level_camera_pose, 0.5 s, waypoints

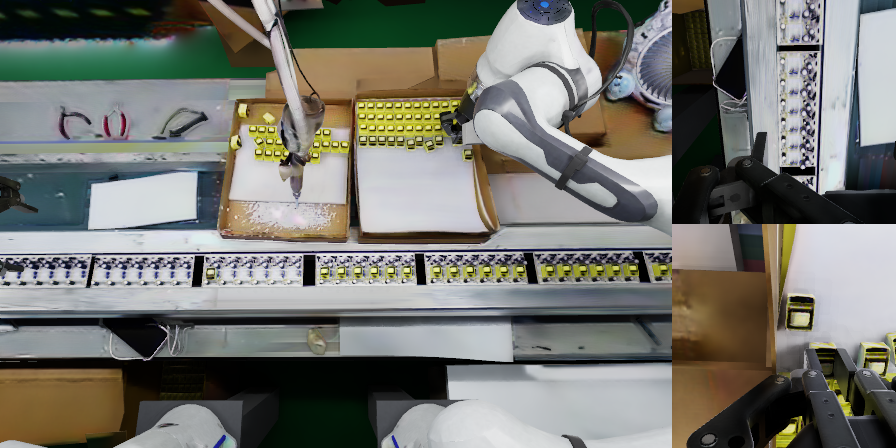R 270 731 424, 0 100 1, -100 0 -7, 17. L -486 561 147, 0 100 0, 0 0 100, 88. Camera 762, 0 96 29, 100 1 0
R567683356500600501400500493017 L378640287500600500500500600088

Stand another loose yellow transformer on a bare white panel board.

R565674353499600500400499493000
